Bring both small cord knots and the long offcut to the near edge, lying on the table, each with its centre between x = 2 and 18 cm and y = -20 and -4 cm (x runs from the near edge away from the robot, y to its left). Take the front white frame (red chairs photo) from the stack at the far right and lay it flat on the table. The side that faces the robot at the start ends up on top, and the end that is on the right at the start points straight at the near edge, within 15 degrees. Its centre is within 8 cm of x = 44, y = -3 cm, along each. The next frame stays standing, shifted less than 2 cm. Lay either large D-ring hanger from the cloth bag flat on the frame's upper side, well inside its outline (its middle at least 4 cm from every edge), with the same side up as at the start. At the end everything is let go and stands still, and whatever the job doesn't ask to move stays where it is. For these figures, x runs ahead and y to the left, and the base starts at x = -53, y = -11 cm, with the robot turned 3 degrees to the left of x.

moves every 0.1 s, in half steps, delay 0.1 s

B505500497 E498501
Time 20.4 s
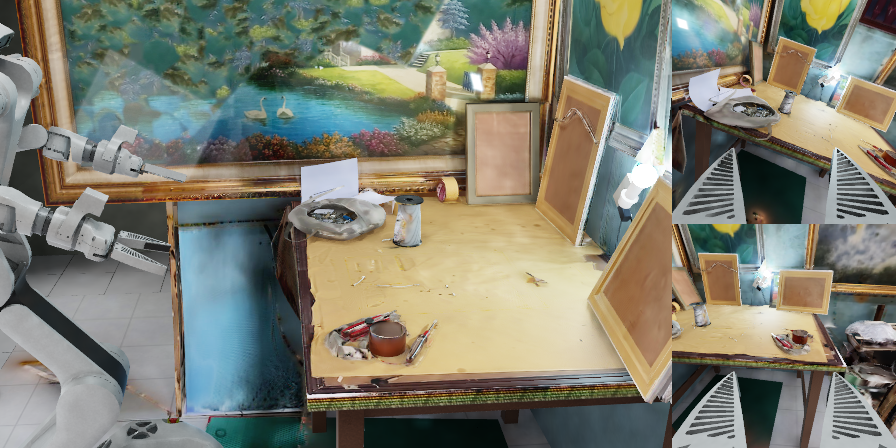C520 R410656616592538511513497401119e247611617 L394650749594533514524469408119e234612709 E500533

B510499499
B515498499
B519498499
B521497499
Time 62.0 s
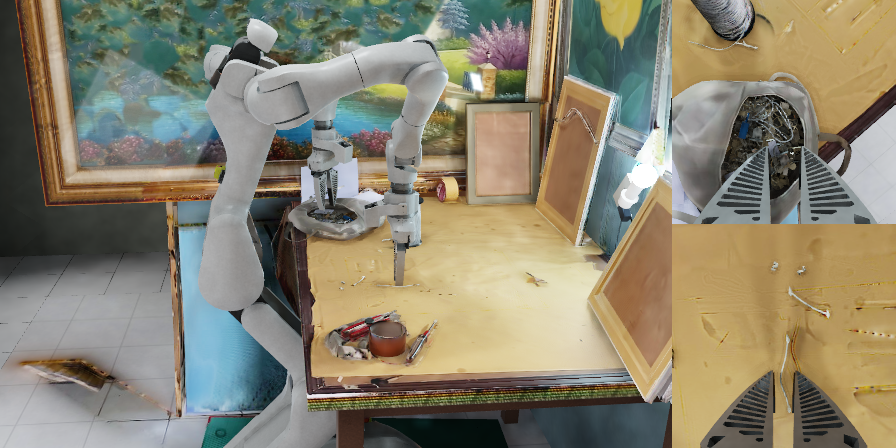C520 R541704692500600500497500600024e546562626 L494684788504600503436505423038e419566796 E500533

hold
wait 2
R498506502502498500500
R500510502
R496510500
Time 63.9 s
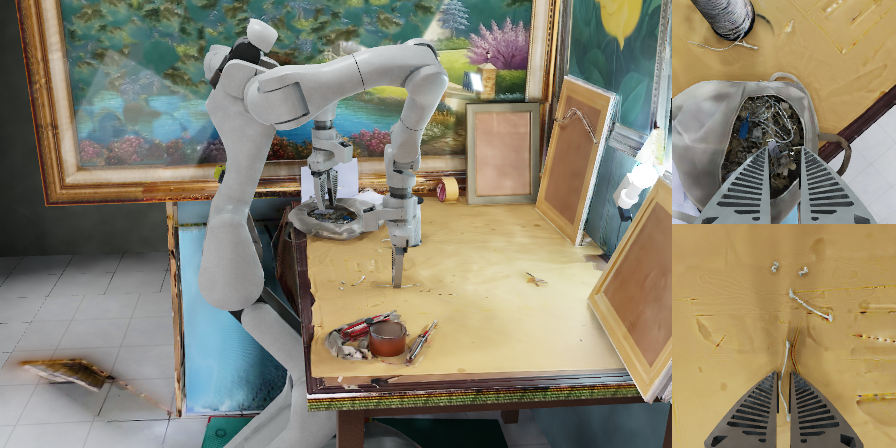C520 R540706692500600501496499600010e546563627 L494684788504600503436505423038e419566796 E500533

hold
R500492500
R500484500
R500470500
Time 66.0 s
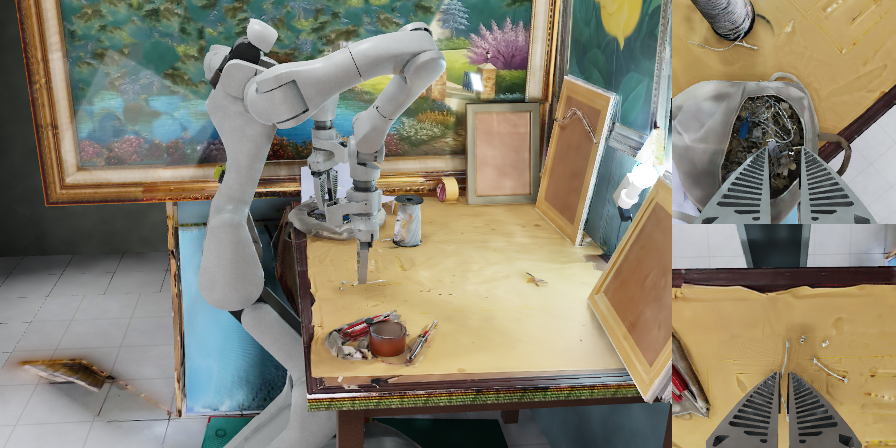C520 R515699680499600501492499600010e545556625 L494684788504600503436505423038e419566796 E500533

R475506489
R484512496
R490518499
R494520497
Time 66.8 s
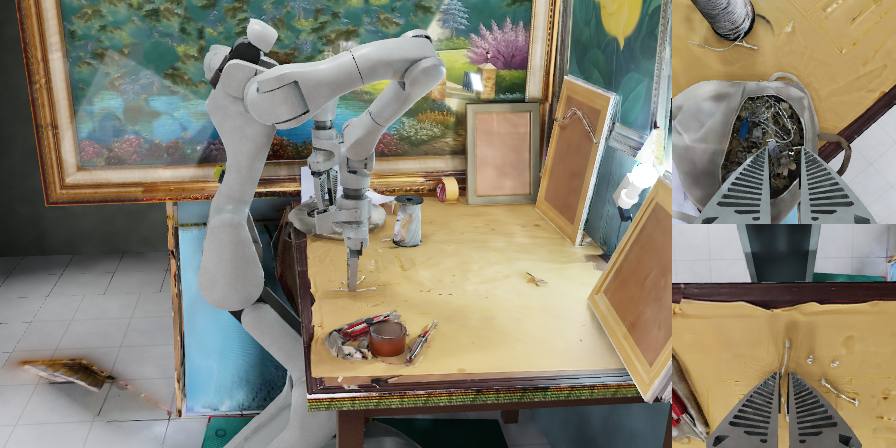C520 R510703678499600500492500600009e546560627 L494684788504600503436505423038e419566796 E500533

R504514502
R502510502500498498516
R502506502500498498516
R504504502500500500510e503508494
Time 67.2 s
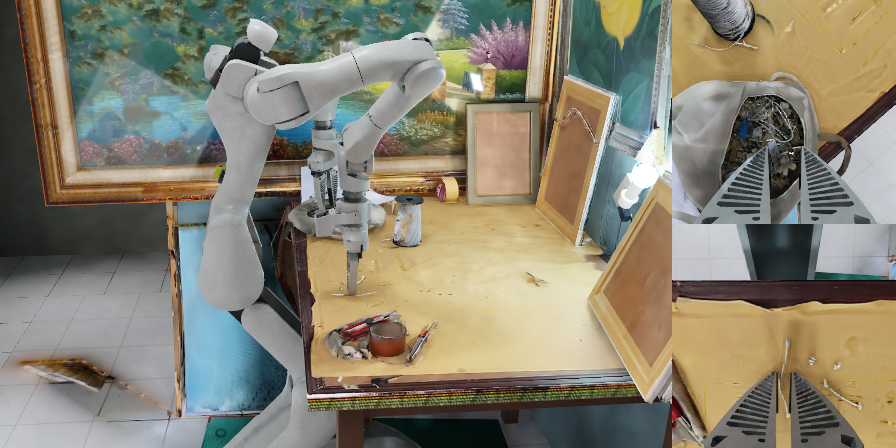C520 R510705678499600500492500600023e546561627 L494684788504600503436505423038e419566796 E500533

R504502502e503508492
hold
hold
hold
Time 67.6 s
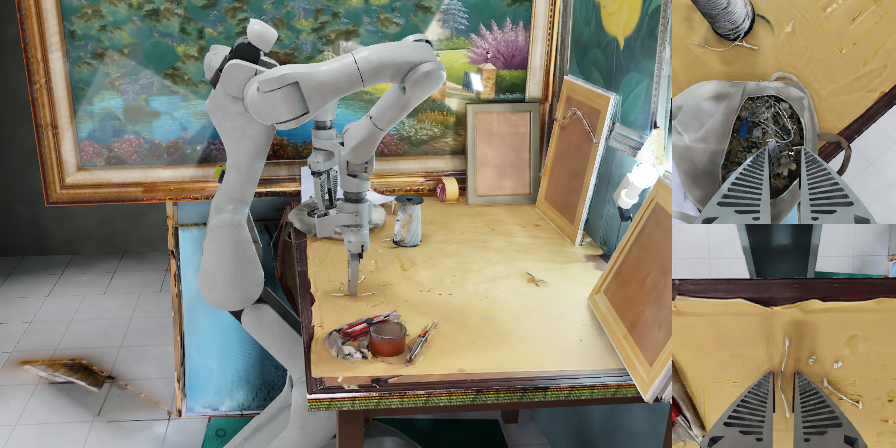C520 R511705678499600500492500600025e546560626 L494684788504600503436505423038e419566796 E500533

R500484502
R500468502
R509438493500498498500
R517416488498496498500
R543416479495492493516
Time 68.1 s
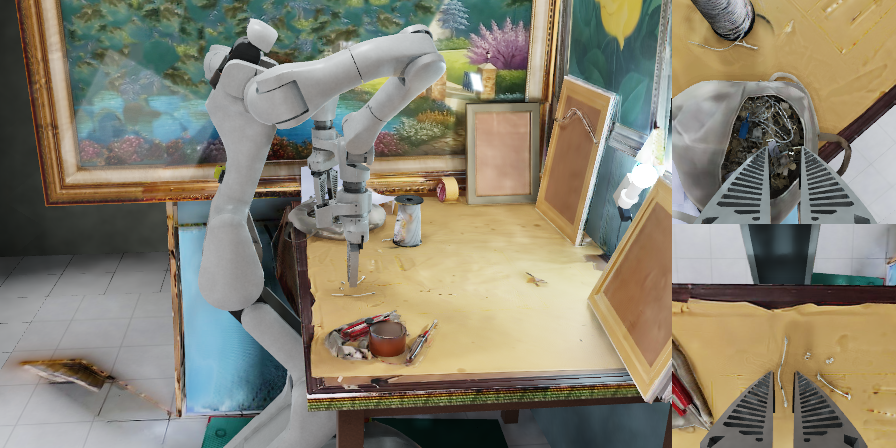C520 R511694678500600500490500599025e545554623 L494684788504600503436505423038e419566796 E500533

R561424473493486489516
R569442474493484489509e482444460
R570460472493484489500e486460462
R564470471495486491500
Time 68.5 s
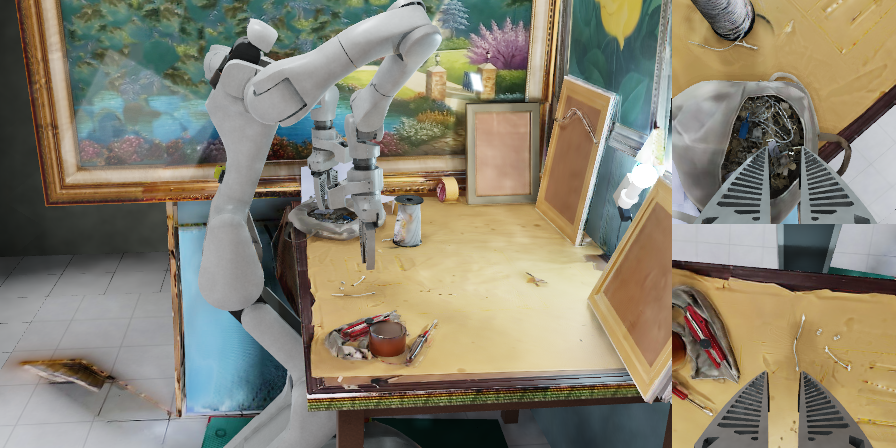C520 R524682673507600495479506598041e541541617 L494684788504600503436505423038e419566796 E500533

R564470471493484491500
R568468472493484489500
R566470471493486489500
R564470469493486489500
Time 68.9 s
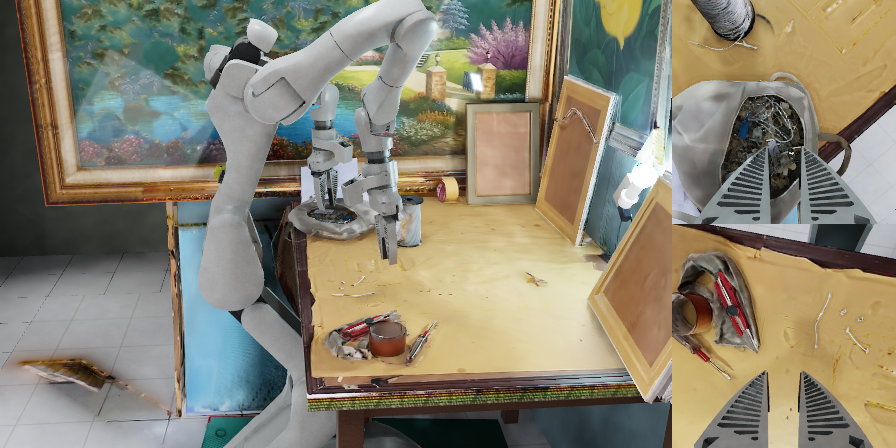C520 R536677667514599492468512594041e538535612 L494684788504600503436505423038e419566796 E500533

R566470469493484489500
R564470471493484491500e489484475
R564470471493486491500e489488473
R564470469493486489500
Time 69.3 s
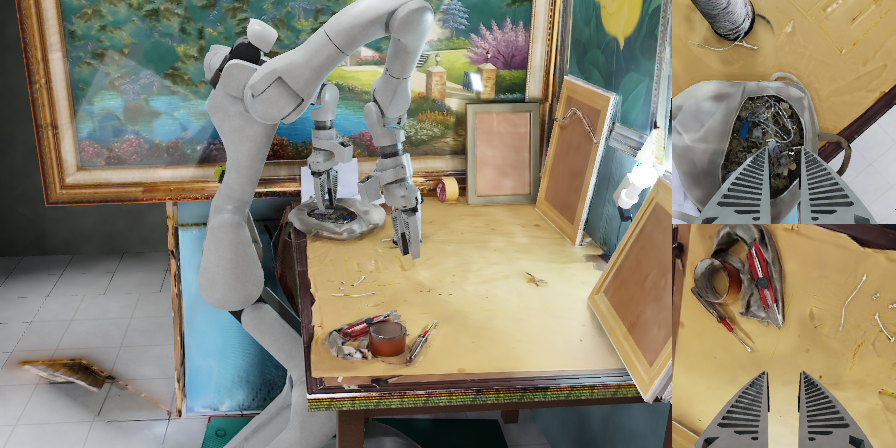C520 R548672662522597490458519589041e535530608 L494684788504600503436505423038e419566796 E500533

R564470469493486489500
R564470469493486491500
R564470471493484491500
R561470473493484491500
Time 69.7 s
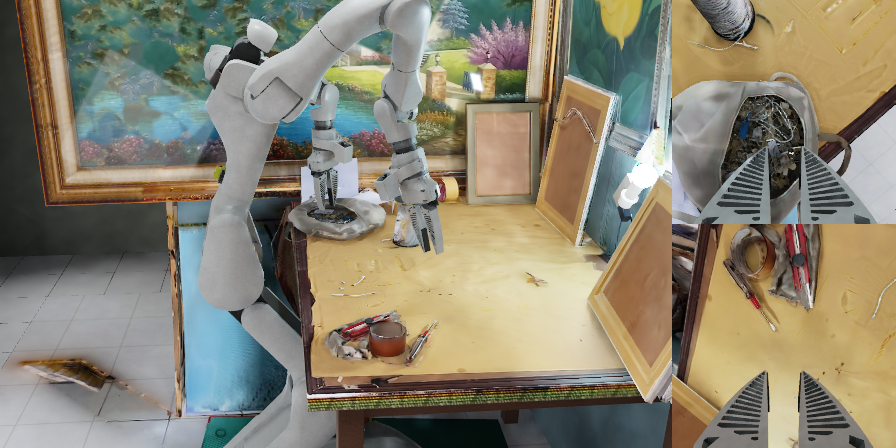C520 R561666656530595488450527582041e533527604 L494684788504600503436505423038e420566796 E500533

R560470473493486491500
R562470471493486489500e491496473
R561470473495484489500e491498471
R560472469493486491500
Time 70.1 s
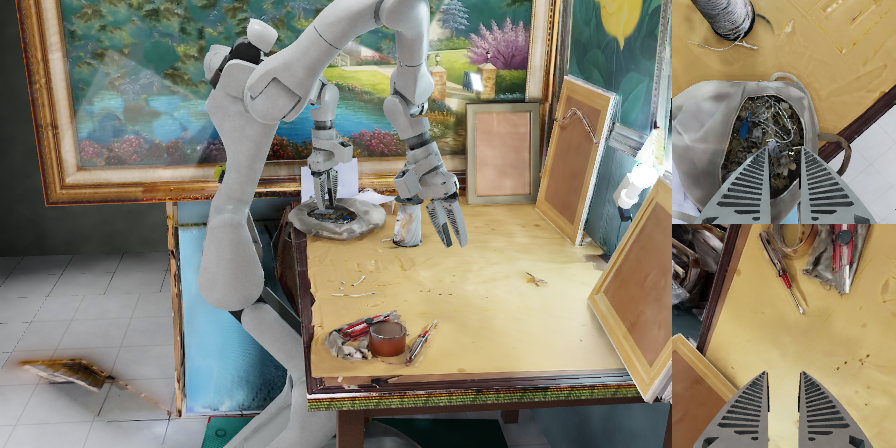C520 R574660650539591487443535574041e530525601 L494684788504600503436505423038e420566796 E500533

R560472471493486491500
R560472471493486491500
R560470471495486491500
R562470471495484491500
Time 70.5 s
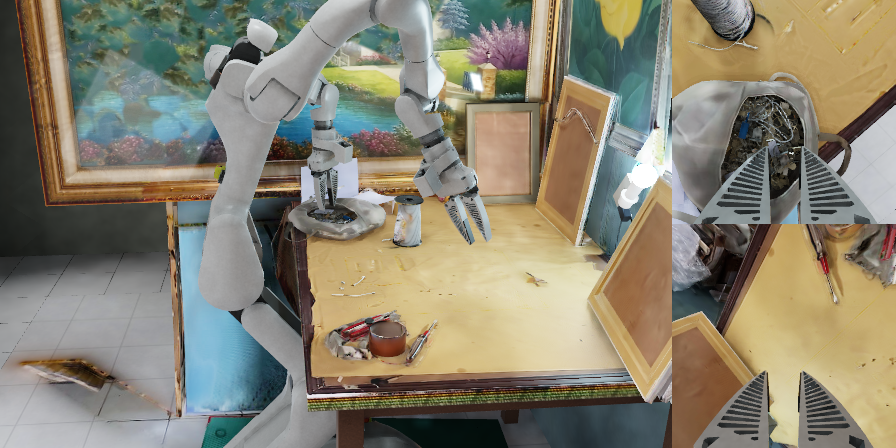C520 R586655645546588488437542566041e528524597 L494684788504600503436505423038e420566796 E500533

R558472470493486491500
R558472468493486491500
R560470469493486491500e491508469
R558472470493486491500e494510467
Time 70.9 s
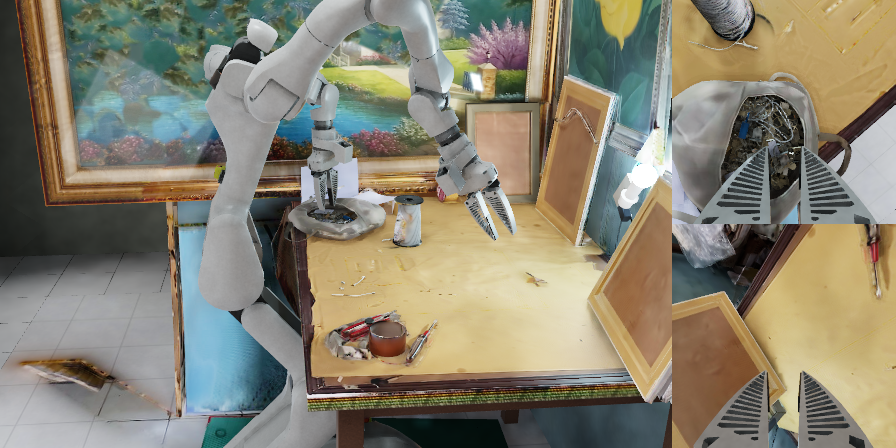C520 R599649639554584489434550555041e526523593 L494684788504600503436505423038e420566796 E500533

R556476472495486493500
R556478468495486493500
R558472468495486491500
R556472468493486491500
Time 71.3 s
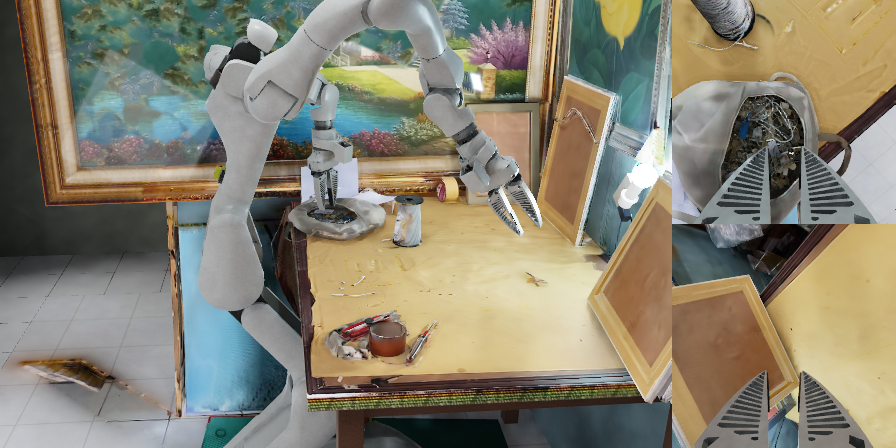C520 R611644634560580492431557545041e524525587 L494684788504600503436505423038e420566796 E500533

R558470468493486491500
R558472468495486491500
R558472468495486491500
R560470473495486491500
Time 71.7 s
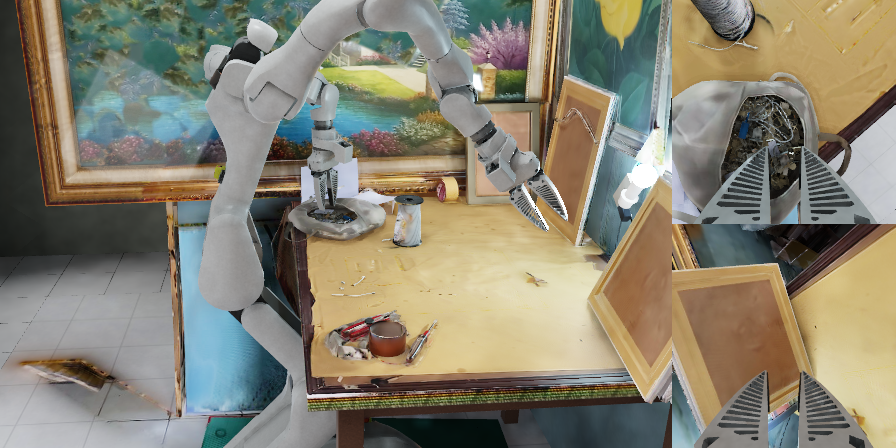C520 R623639628566575495430563533041e522526583 L494684788504600503436505423038e420566796 E500533

R559470475495486491500e496524467
R560472473495486489500e496530463
R556480466495488491500
R554482470495488493500
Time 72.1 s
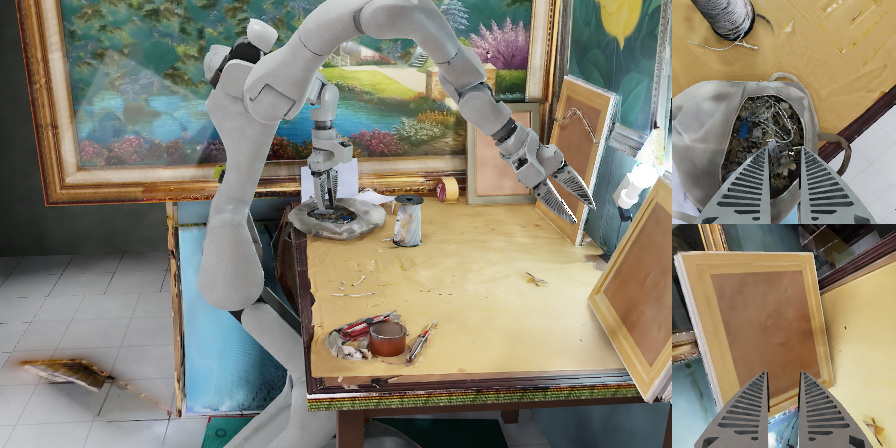C520 R636632622572570499432570522041e521529578 L494684788504600503436505423038e420566796 E500533

R557478474497486494500
R560478473495486493500e497534470
R559478475495486491500e500540468
R558490468497490494500
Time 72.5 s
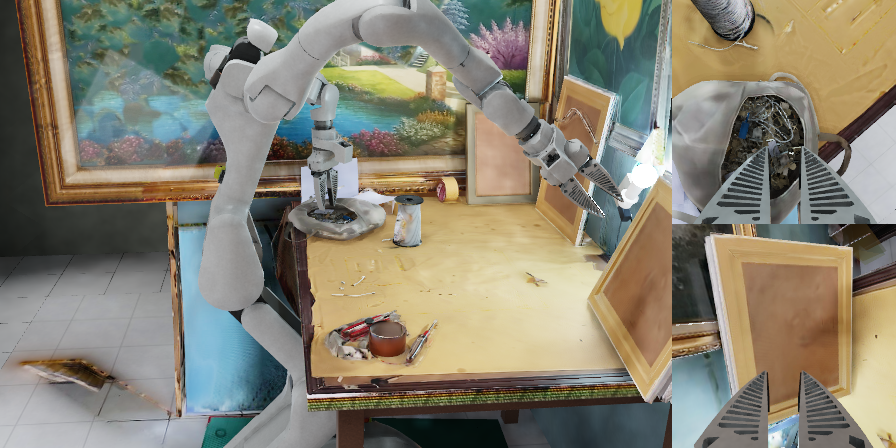C520 R649626618576565504435575511041e521533574 L494684788504600503436505423038e420566796 E500533

R561492475498492496500
R563490479498492496500
R564496483498492498500e524542499
R562502485e528546503
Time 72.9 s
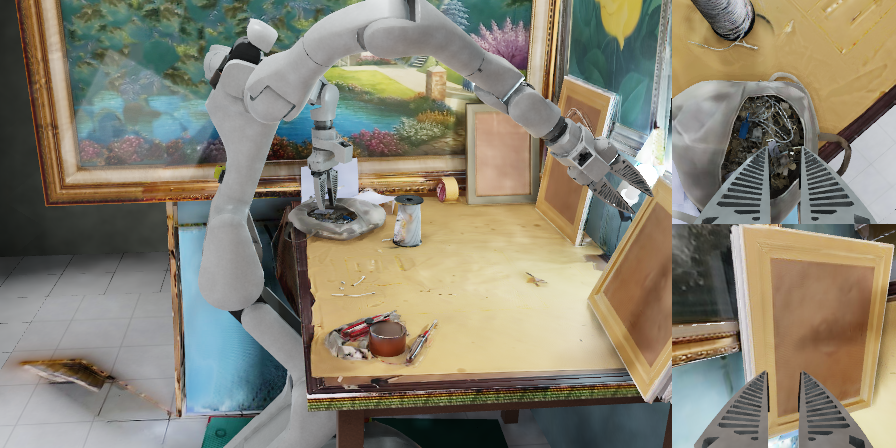C520 R662622614578562509438578504041e523538573 L494684788504600503436505423038e420566796 E500533

R552508484500498500500
R538508488
R530506497
R528506501
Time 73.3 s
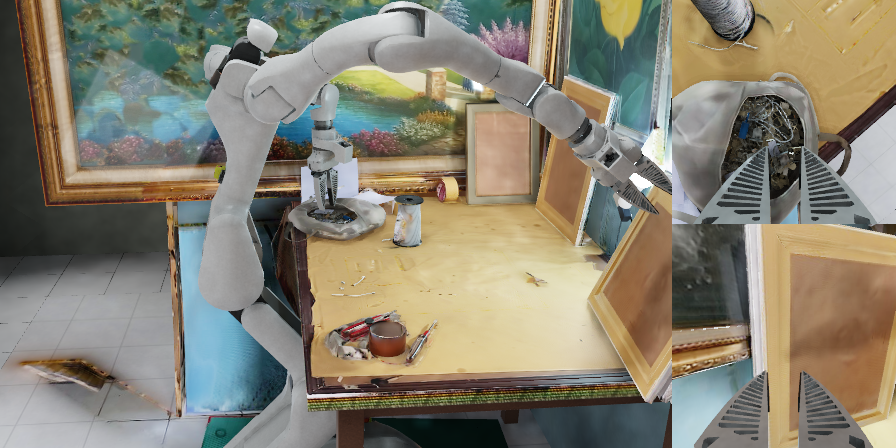C520 R671622612578562509438578504041e528544575 L494684788504600503436505423038e420566796 E500533

R524506501
R518506500
R516504500
R512504501
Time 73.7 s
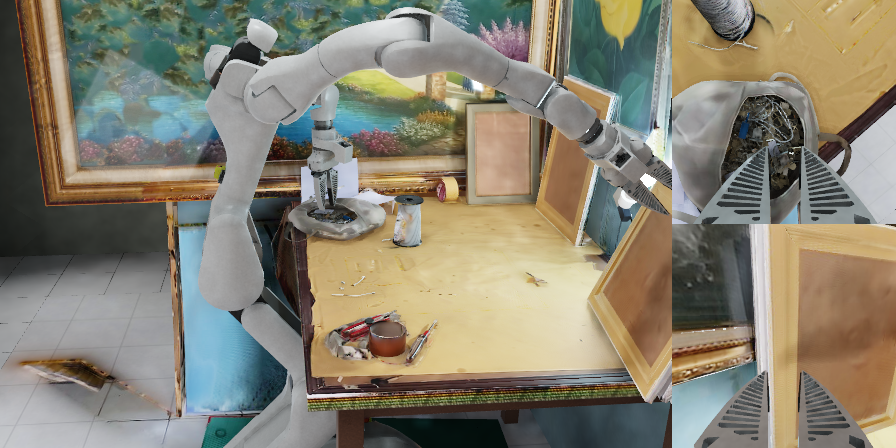C520 R676623611578562509438578504041e531546577 L494684788504600503436505423038e420566796 E500533

R510504501
R510504501
R510504501
R510504501
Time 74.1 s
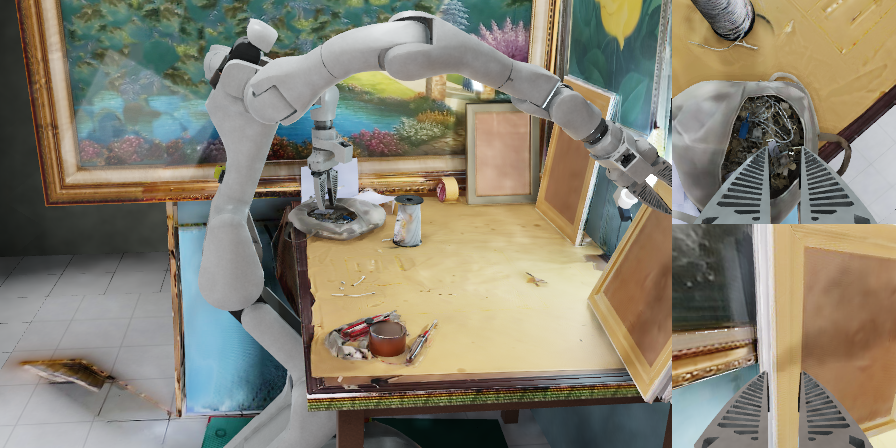C520 R678623611578562509438578504041e532547579 L494684788504600503436505423038e420566796 E500533

R506502503
hold
hold
hold
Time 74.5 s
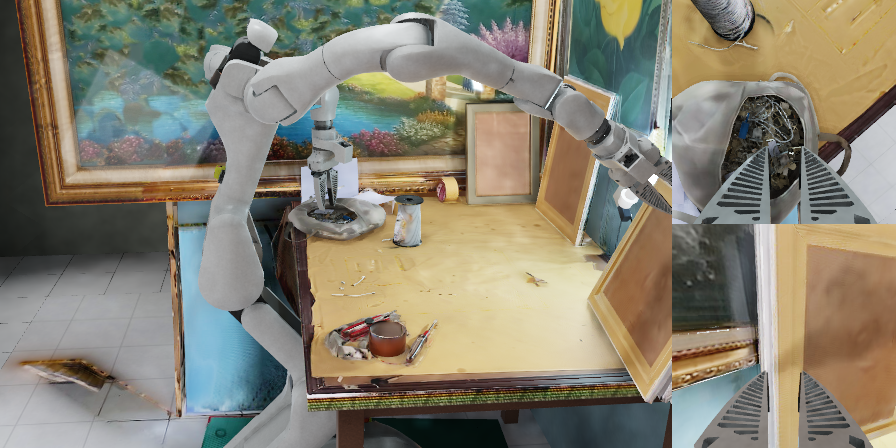C520 R679623612578562509438578504041e533548579 L494684788504600503436505423038e420566796 E500533

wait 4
R502504498
R506506499
R512512499
R518516500
R516520498
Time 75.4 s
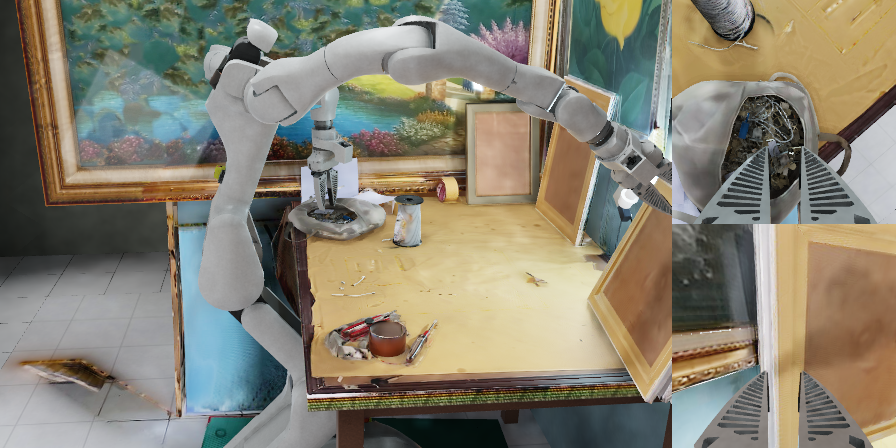C520 R681624611578562509438578504041e534550580 L494684788504600503436505423038e420566796 E500533

R516520498498502500500
R512514499
R506510499
R498514498
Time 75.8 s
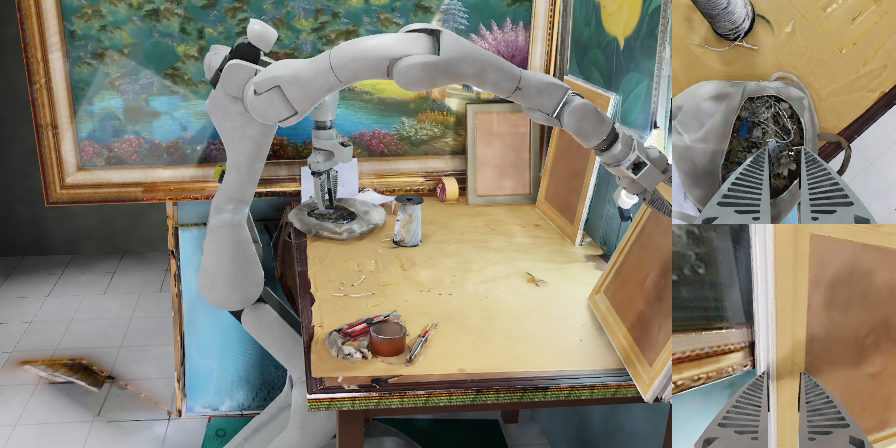C520 R683627611578562508438578503041e536553582 L494684788504600503436505423038e420566796 E500533

R492518499
R474510499
R456502497
R438496499499500506500
